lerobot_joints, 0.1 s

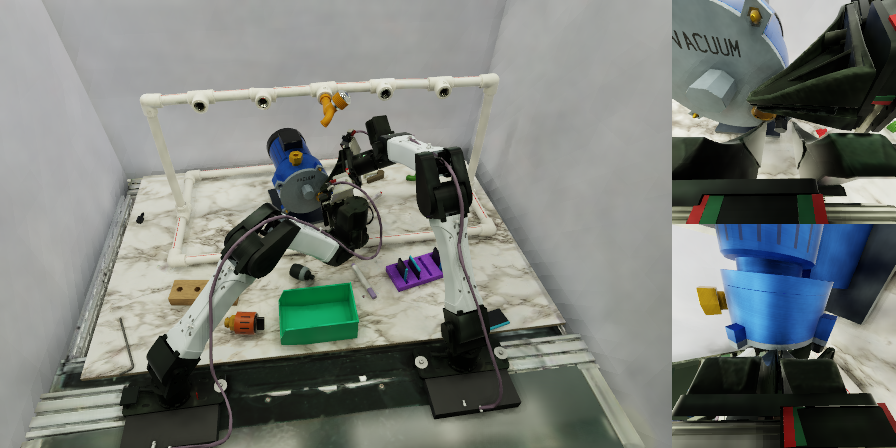R joints 10 130 108 -33 -60 25, 461 -65 165, 13 91 -40, 19 -42 -89, 0. L joints -55 143 94 49 -69 -8, 461 -78 108, 97 24 1, 24 -96 14, 40. Camera -425 22 886, 71 -9 -70, -12 -99 0
{"right_j1.pos": 9.8, "right_j2.pos": 130.4, "right_j3.pos": 108.3, "right_j4.pos": -32.6, "right_j5.pos": -60.1, "right_j6.pos": 24.9, "right_grip.pos": 0, "left_j1.pos": -55.4, "left_j2.pos": 143.2, "left_j3.pos": 93.8, "left_j4.pos": 48.7, "left_j5.pos": -69.4, "left_j6.pos": -8.4, "left_grip.pos": 46}

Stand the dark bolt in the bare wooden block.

{"right_j1.pos": 9.8, "right_j2.pos": 129.2, "right_j3.pos": 109.0, "right_j4.pos": -28.0, "right_j5.pos": -59.5, "right_j6.pos": 25.2, "right_grip.pos": 0, "left_j1.pos": -55.4, "left_j2.pos": 143.2, "left_j3.pos": 93.8, "left_j4.pos": 48.7, "left_j5.pos": -69.4, "left_j6.pos": -8.4, "left_grip.pos": 41}
